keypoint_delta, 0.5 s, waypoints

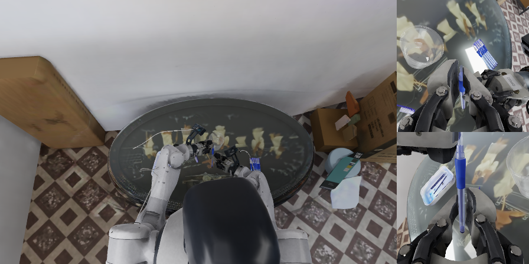R 101 1226 409, -76 27 59, 64 51 58, 8. L 91 1170 455, 80 46 40, 60 -51 -62, 3. Camera 1379, 2 91 41, 100 -2 0

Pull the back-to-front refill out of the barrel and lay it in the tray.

R500500500505504505495496496 L501483514497502503502497497
